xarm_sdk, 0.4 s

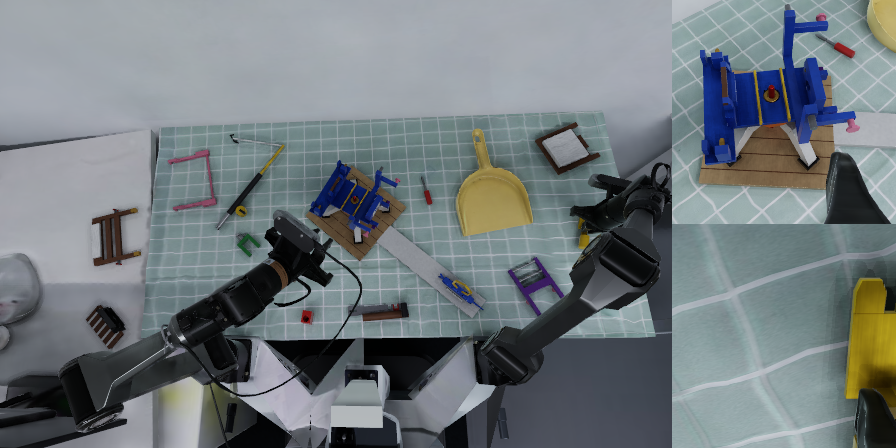R 308 -568 30, 0 2 -100, -28 -96 -2, 9. L 211 70 290, 60 -49 -64, -63 -78 0, 26. Camera 0 -11 1062, 30 6 -95, 1 -100 -6
right.set_servo_cartesian([307.9, -568.1, 30.2, -179.1, 0.5, -16.2])
right.set_gripper_position(79)
left.set_servo_cartesian([211.4, 70.1, 290.5, 179.7, -50.3, -38.6])
left.set_gripper_position(225)

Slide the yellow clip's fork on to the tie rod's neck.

right.set_servo_cartesian([307.0, -570.0, 60.2, -179.6, 0.1, -16.1])
right.set_gripper_position(0)
left.set_servo_cartesian([211.1, 69.8, 290.5, 179.6, -50.3, -38.6])
left.set_gripper_position(235)
